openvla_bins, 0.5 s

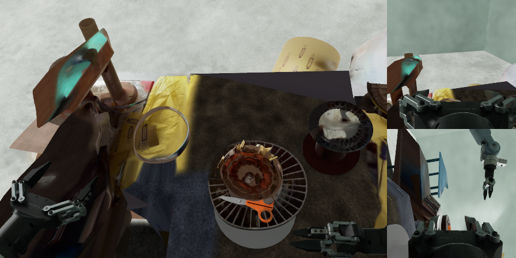R 209 223 710, -99 2 17, -14 -68 -72, 49. L -223 74 652, 38 -62 68, 92 23 -30, 104. Camera 925, -14 -54 -83

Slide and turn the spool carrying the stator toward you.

130 122 96 131 136 142 122 128 128 128 128 128 128 255
